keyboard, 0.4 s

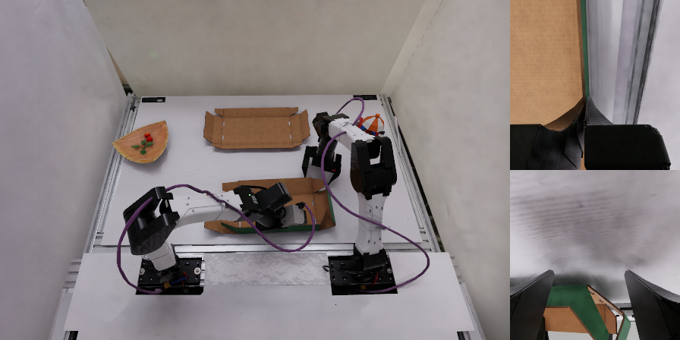R 221 934 515, -7 99 -14, 96 3 -26, 85. L 40 902 311, 44 90 3, 3 1 -100, 2. Camera 937, -1 86 51, 100 1 0

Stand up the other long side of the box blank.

R> d3 r10 s15 i3 q1 j9 L> x2
